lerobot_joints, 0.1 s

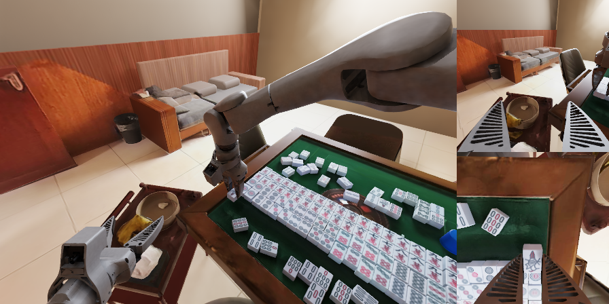R joints 55 -6 -124 -85 22 -24 62, 529 0 48, 13 -12 -98, 68 74 0, 34. L joints 128 -4 -9 -163 -4 17 -6, 342 269 141, 93 2 -37, 2 -100 -2, 119. Base. Camera 49 25 583, 81 0 -59, 0 -100 0
{"right_j1.pos": 55.3, "right_j2.pos": -6.5, "right_j3.pos": -124.3, "right_j4.pos": -85.5, "right_j5.pos": 22.0, "right_j6.pos": -23.7, "right_j7.pos": 61.7, "right_grip.pos": 29, "left_j1.pos": 127.6, "left_j2.pos": -4.2, "left_j3.pos": -8.6, "left_j4.pos": -163.0, "left_j5.pos": -4.2, "left_j6.pos": 16.9, "left_j7.pos": -5.7, "left_grip.pos": 99, "forward.pos": 0.0, "left.pos": 0.0, "turn_left.pos": 0.0}

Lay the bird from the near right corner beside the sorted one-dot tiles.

{"right_j1.pos": 55.2, "right_j2.pos": -6.4, "right_j3.pos": -124.3, "right_j4.pos": -85.3, "right_j5.pos": 22.0, "right_j6.pos": -23.7, "right_j7.pos": 61.7, "right_grip.pos": 24, "left_j1.pos": 127.6, "left_j2.pos": -4.2, "left_j3.pos": -8.6, "left_j4.pos": -163.0, "left_j5.pos": -4.2, "left_j6.pos": 16.9, "left_j7.pos": -5.7, "left_grip.pos": 99, "forward.pos": 0.0, "left.pos": 0.0, "turn_left.pos": 0.0}
